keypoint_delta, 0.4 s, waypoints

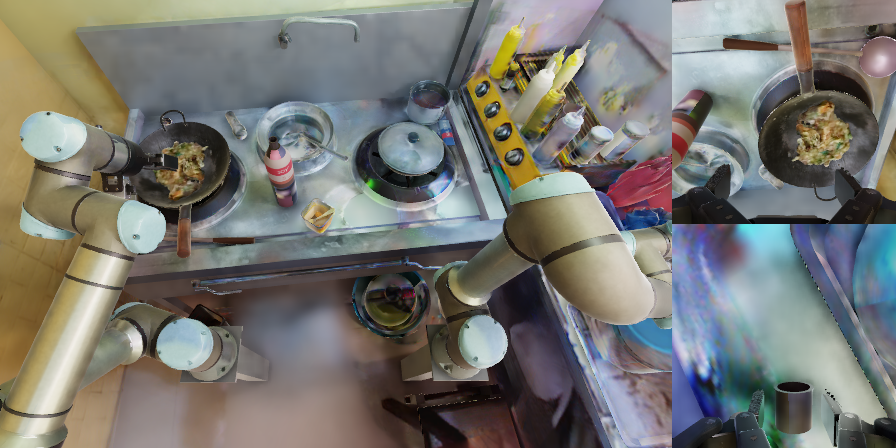R 792 986 338, 1 100 0, -40 0 -92, 49. L -435 661 504, -1 87 49, -100 -1 -1, 88. Camera 1016, 0 89 46, 100 0 0

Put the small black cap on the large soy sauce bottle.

R499511500498500496502500504
